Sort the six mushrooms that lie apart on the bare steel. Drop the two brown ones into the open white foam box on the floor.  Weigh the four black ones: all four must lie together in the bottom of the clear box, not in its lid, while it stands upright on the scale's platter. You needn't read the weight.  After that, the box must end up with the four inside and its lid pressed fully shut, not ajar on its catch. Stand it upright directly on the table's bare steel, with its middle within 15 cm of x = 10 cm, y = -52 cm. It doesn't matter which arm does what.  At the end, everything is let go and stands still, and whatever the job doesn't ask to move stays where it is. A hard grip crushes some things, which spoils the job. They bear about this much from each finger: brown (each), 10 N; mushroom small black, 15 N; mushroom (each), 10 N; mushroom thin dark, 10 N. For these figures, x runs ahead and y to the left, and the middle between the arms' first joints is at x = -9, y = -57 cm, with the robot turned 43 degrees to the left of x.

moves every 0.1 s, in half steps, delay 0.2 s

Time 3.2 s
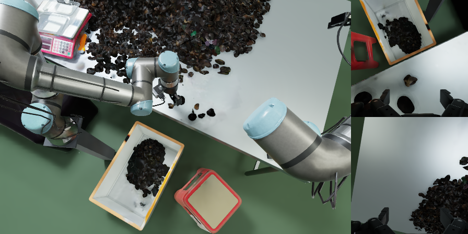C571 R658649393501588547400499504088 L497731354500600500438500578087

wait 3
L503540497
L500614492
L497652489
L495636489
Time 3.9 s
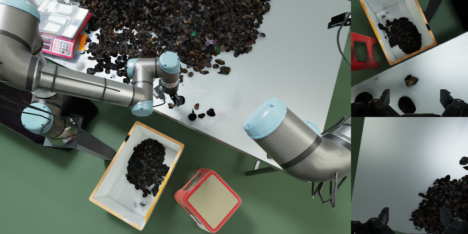C571 R658649393501588547400499504088 L498736354500600500438500578087

L493598493
L496556496
L496528499
L497512500
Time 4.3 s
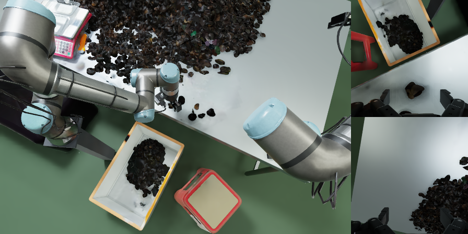C571 R658649393501588547400499504088 L497749353500600500438500578087

hold
L500492500
L500490500
L501488501
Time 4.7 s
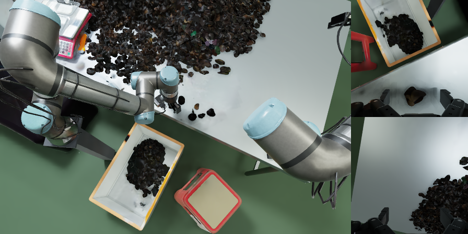C571 R658649393501588547400499504088 L497752353500600500438500578087

L501488501
L503490500
L503494500
hold
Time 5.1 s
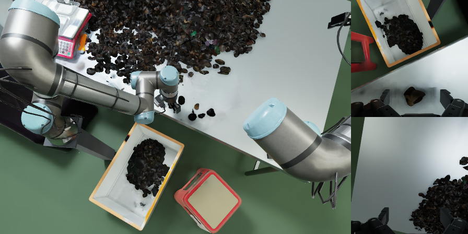C571 R658649393501588547400499504088 L497751353499600500438500578087

hold
hold
hold
hold
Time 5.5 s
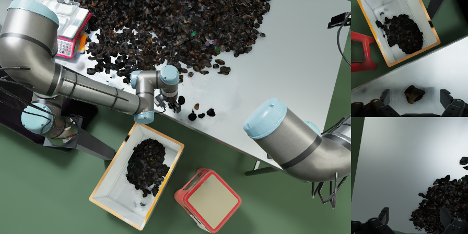C571 R658649393501588547400499504088 L497750353500600500438500578087

hold
hold
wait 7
L500500500500500500460
L500502503500500500460
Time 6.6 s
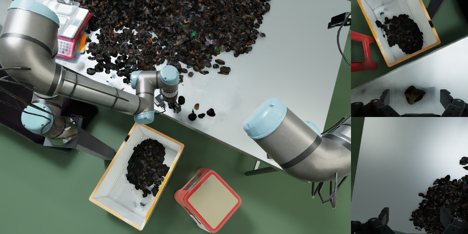C571 R658649393501588547400499504088 L497751353500600500438500578087

L500502503500500500460
hold
L500502503500500500460
L500500503500500500471
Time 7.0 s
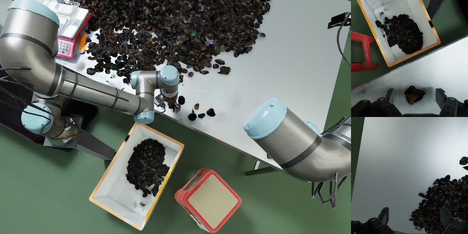C571 R658649393501588547400499504088 L497751353500600500438500578053

L501500501501500499484
L500500500501500499483
L500500500501500499493
hold
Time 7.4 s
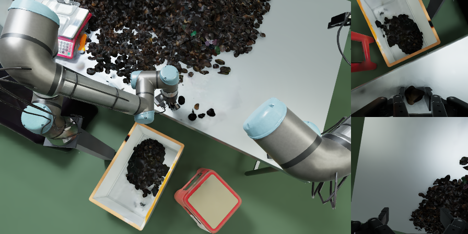C571 R658649393501588547400499504088 L497751353500600500438500578032

L500472497
L501444499
L501426499
L503416500
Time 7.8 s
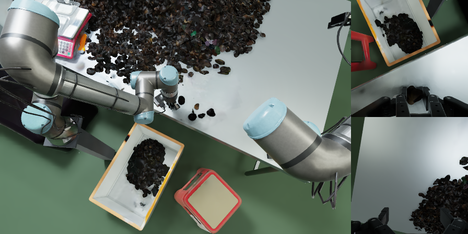C571 R658649393501588547400499504088 L497749353500600500438500578031

L501428499
L501442499
L501462499
L501476499
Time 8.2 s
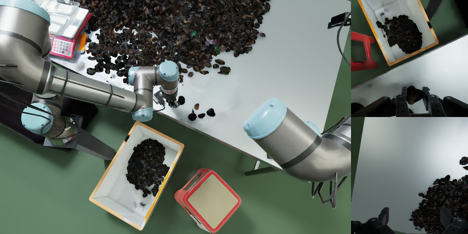C571 R658649393501588547400499504088 L497741353500600500438500578031

L501486499
L503492500
L503494500
L503496500
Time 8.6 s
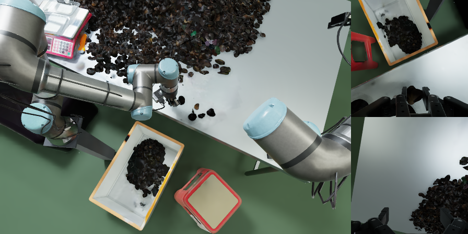C571 R658649393501588547400499504088 L497739353500600500438500578031

hold
hold
hold
hold
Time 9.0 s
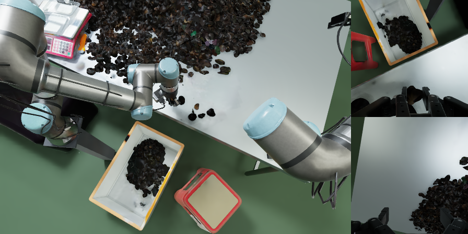C571 R658649393501588547400499504088 L497738353500600500438500578031

hold
L493500479
L476500426499494501500
L447500356500490500500
L414502296500486500500
L386506265500482500500
L402506313500486500500
L396508333500486500500
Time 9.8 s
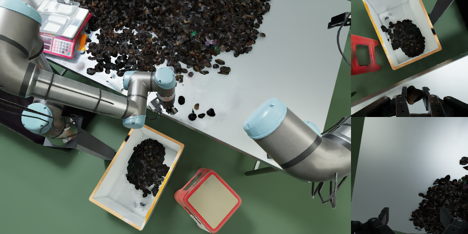C571 R658649393501588547400499504088 L491738335500600500435500576031

L413508376500490500500
L436508414500492500500
L457506447
L476504473
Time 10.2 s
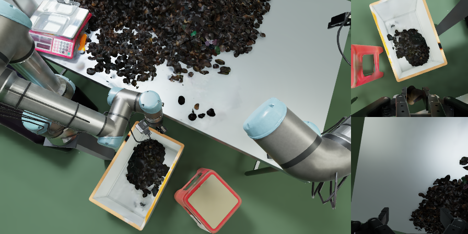C571 R658649393501588547400499504088 L479738315500600500431500572031

L487504487
L494502494
L497502497
hold
